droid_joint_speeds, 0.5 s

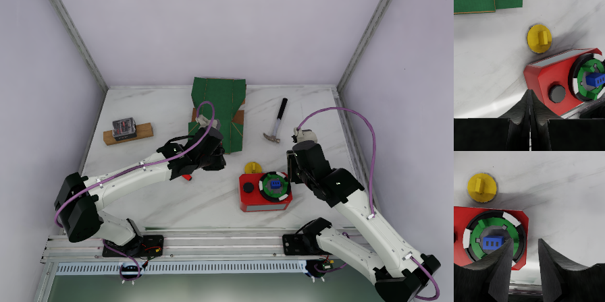R joints 32 44 48 -50 20 17, 204 -236 193, 73 5 -68, 10 -99 3, 31. L joints -53 82 65 -28 -11 -44, 240 -3 181, 56 -44 -70, -21 -89 40, 0. Camera -184 -6 960, 51 -1 -86, -1 -100 0

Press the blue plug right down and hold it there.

[0.68, -0.21, -0.24, -0.10, 0.50, 0.48, 0.64, -0.43, 0.45, 0.15, 0.52, 0.01, -0.32, 1.00]
